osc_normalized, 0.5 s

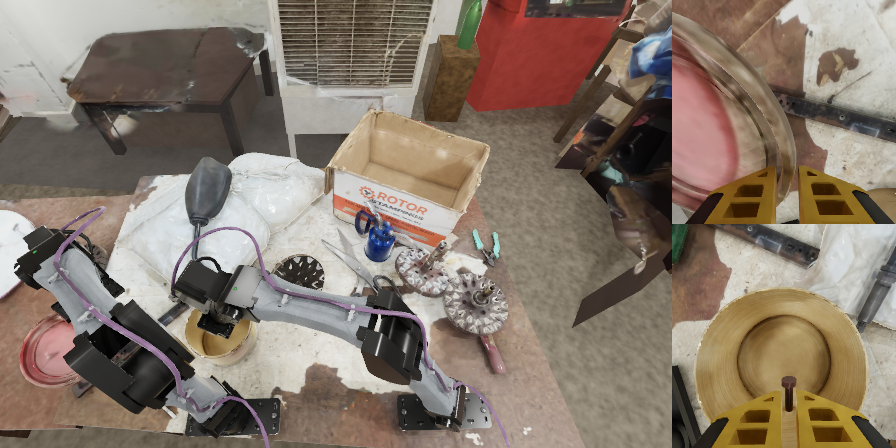R 182 261 157, 16 44 -88, 94 -34 0, 3. L 176 501 176, -12 27 -96, 81 -52 -25, 8. Camera -83 20 899, 56 -2 -83, -2 -100 1

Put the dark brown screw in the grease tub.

[0.032, 0.116, -0.043, 0.017, -0.007, 0.008, 1.00, 0.000, 0.000, 0.000, 0.000, 0.000, 0.000, 1.00]
